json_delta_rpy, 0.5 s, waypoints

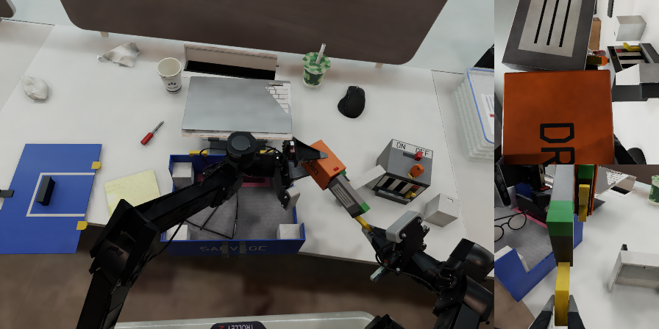R 216 -290 174, 75 54 -38, 58 -81 -1, 9. L 367 -193 207, 0 -100 -1, -1 1 -100, 68. Camera 4 8 850, 49 -5 -87, -4 -100 4

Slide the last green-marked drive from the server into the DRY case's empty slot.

{"right": {"position": {"x": 3.7, "y": -0.9, "z": -4.3}, "rotation": {"roll": -0.8, "pitch": 1.3, "yaw": -0.9}, "grip": 0.00}, "left": {"position": {"x": 11.7, "y": 4.0, "z": 2.4}, "rotation": {"roll": -0.3, "pitch": -0.4, "yaw": 2.6}, "grip": 0.31}}
